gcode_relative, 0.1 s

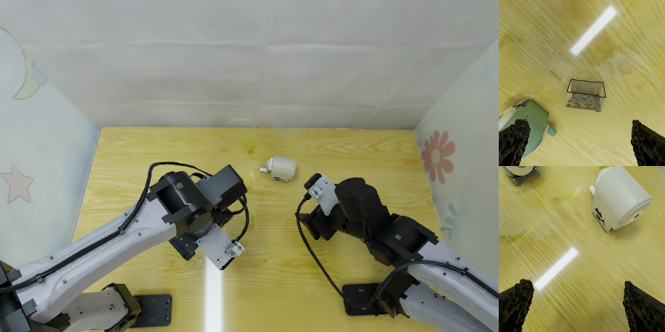R 213 -134 100, 49 46 -74, 68 -73 -1, 75. L 156 117 131, 3 3 -100, -68 74 0, 83. Camera 7 22 807, 41 -2 -91, -5 -100 0

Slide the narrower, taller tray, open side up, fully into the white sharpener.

T1 G91 G1 X0.0 Y0.0 Z0.0 A0.0 B0.0 C0.0 S75.9
T2 G91 G1 X-1.9 Y0.6 Z-6.3 A1.3 B-1.4 C-0.9 S83.2
